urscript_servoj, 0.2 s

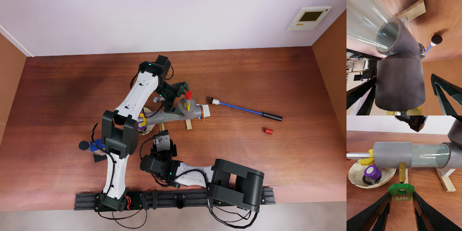R joints 70 106 46 9 52 44, 251 64 69, 87 10 -48, 12 -99 1, 35. L joints -23 133 118 -76 50 -88, 365 -43 149, -29 -70 -65, 92 -40 2, 91. Camera 37 15 903, 35 0 -94, -4 -100 -1
servoj([1.2278, 1.8488, 0.7966, 0.1615, 0.9133, 0.7663]) # right
rq_move(156) # right
servoj([-0.4042, 2.3147, 2.0611, -1.3293, 0.8700, -1.5374]) # left
rq_move(1) # left

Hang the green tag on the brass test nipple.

rq_move(186) # right
servoj([-0.4194, 2.2625, 2.0067, -1.2901, 0.8736, -1.5615]) # left
rq_move(8) # left
